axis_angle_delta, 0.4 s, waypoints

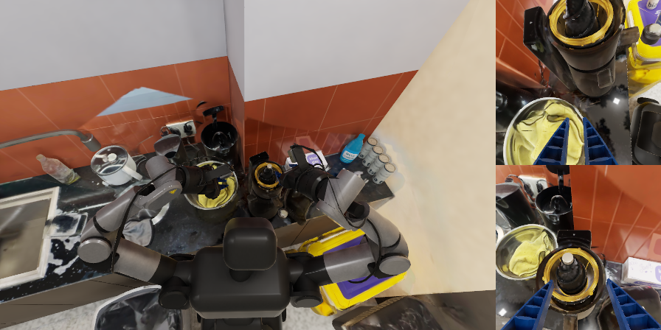R 328 -159 443, 68 36 -65, 47 -88 0, 58. L 312 62 367, 34 -57 -75, -93 -34 -17, 14. Camera -91 -16 1164, 52 -1 -85, -1 -100 1

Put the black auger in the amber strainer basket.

done
